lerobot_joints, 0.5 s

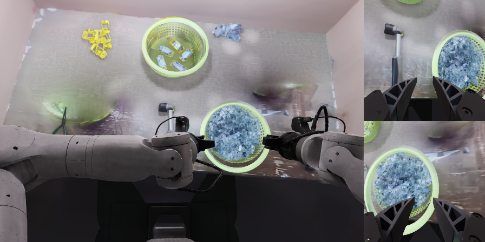R joints 0 7 -35 -125 116 29 -30, 292 -299 127, 32 20 -93, -10 -97 -24, 34. L joints 37 -66 0 -117 -125 -8 78, 300 -63 122, 32 -23 -92, 3 -97 25, 40. Camera 150 1 869, 27 -5 -96, -1 -100 4
{"right_j1.pos": 0.4, "right_j2.pos": 7.3, "right_j3.pos": -35.4, "right_j4.pos": -125.3, "right_j5.pos": 116.3, "right_j6.pos": 29.1, "right_j7.pos": -30.2, "right_grip.pos": 37, "left_j1.pos": 36.8, "left_j2.pos": -65.6, "left_j3.pos": 0.1, "left_j4.pos": -116.7, "left_j5.pos": -124.6, "left_j6.pos": -7.7, "left_j7.pos": 78.3, "left_grip.pos": 44}

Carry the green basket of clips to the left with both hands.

{"right_j1.pos": 0.1, "right_j2.pos": 10.0, "right_j3.pos": -35.3, "right_j4.pos": -124.3, "right_j5.pos": 114.3, "right_j6.pos": 30.1, "right_j7.pos": -26.8, "right_grip.pos": 36, "left_j1.pos": 33.2, "left_j2.pos": -68.2, "left_j3.pos": 3.1, "left_j4.pos": -115.4, "left_j5.pos": -127.0, "left_j6.pos": -10.9, "left_j7.pos": 77.6, "left_grip.pos": 43}
